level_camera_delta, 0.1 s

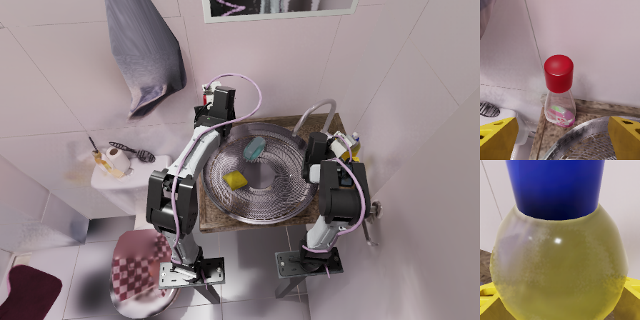R 380 793 541, 88 24 41, 42 -3 -91, 67. L -102 674 646, -23 52 82, 96 2 26, 74. Camera 930, -1 84 54, 100 1 0

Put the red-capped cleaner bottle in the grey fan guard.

R500497502502499500487 L500500500500500500499
